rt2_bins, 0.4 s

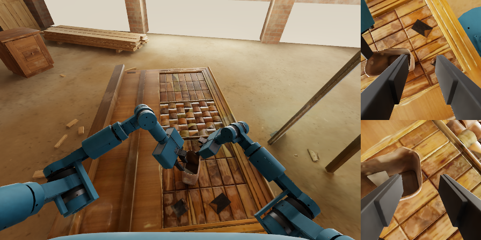R 615 -104 166, 29 44 -85, 85 -52 2, 42. L 473 -10 250, -14 -48 -87, -94 34 -4, 33. Base. Camera 60 1 891, 74 0 -68, 0 -100 1

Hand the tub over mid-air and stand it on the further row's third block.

0 124 123 137 128 128 128 79 128 128 128 128 128 128 141 128 128 128
